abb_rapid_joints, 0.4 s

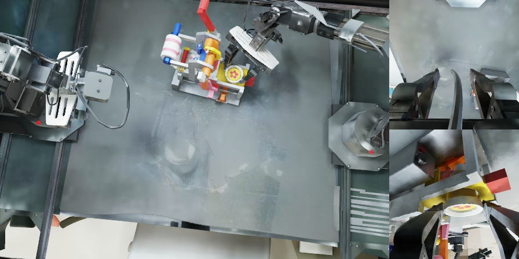R joints -34 13 14 35 62 80, 129 -65 99, -38 33 -86, -64 -77 -1, 50. L joints -12 -38 29 2 86 -13, -33 278 249, -1 -22 -98, 100 0 -1, 46. Camera -196 22 919, 19 1 -98, 9 -100 1
T_ROB_R: MoveAbsJ [-34.4,13.2,14.2,34.6,62.1,79.8], vmax, fine, tool0;
T_ROB_R: g_MoveTo 50.3;
T_ROB_L: MoveAbsJ [-11.9,-38.3,29.1,2.1,86.3,-12.9], vmax, fine, tool0;
T_ROB_L: g_MoveTo 45.7;

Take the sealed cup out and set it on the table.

T_ROB_R: MoveAbsJ [-34.5,10.4,11.3,33.2,66.6,83.4], vmax, fine, tool0;
T_ROB_R: g_MoveTo 9.2;
T_ROB_L: MoveAbsJ [0.9,-25.3,14.2,-9.4,89.4,-4.4], vmax, fine, tool0;
T_ROB_L: g_MoveTo 41.1;
